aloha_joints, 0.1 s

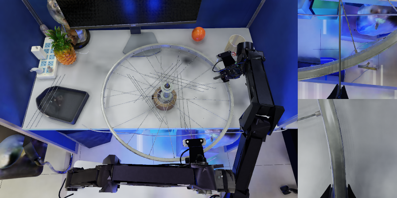R joints -3 136 125 -63 -9 -28, 530 -303 53, 25 13 -96, 45 -89 -1, 13. L joints -87 132 126 -79 -27 -94, 116 -158 115, 42 -6 -91, 14 -98 13, 1. Camera 12 -14 886, 40 7 -91, 11 -99 -2
[-1.515, 2.298, 2.203, -1.374, -0.464, -1.638, 0.01, -0.052, 2.372, 2.183, -1.091, -0.164, -0.494, 0.14]

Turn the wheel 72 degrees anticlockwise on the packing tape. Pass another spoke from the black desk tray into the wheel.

[-1.463, 2.315, 2.224, -1.375, -0.478, -1.553, 0.00, -0.052, 2.372, 2.183, -1.091, -0.164, -0.494, 0.00]
